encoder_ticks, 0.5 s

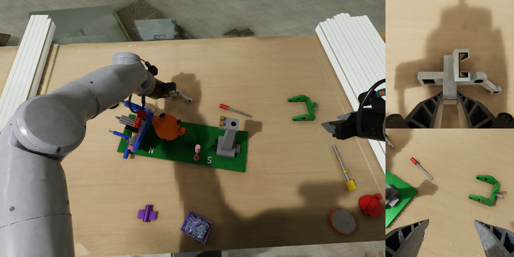R joints -84 53 55 -122 113 12 20, 371 -360 235, 54 19 -82, 34 -94 0, 50. L joints -4 -76 50 -49 -155 36 1, 608 81 34, 30 -35 -89, -11 -94 34, 14. Camera 101 15 757, 46 -2 -89, -5 -100 0
1090,2647,2674,665,3338,2188,2270,50,2005,1187,2621,1496,287,2461,2058,14

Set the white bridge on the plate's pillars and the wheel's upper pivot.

1090,2647,2674,665,3338,2188,2270,50,1930,1215,2613,1431,264,2484,2096,0
